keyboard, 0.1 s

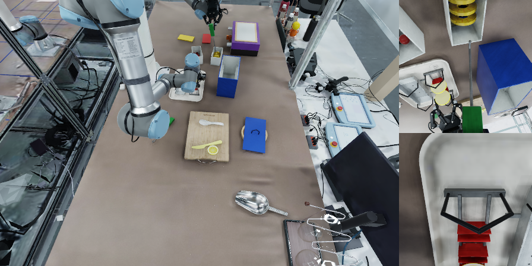R -21 928 1066, 5 86 50, -100 0 10, 58. L 90 731 1354, -2 59 -81, 95 -24 -21, 26. Camera 994, 1 82 57, 100 -1 0

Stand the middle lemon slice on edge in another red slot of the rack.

R> f1 x40 L> x26
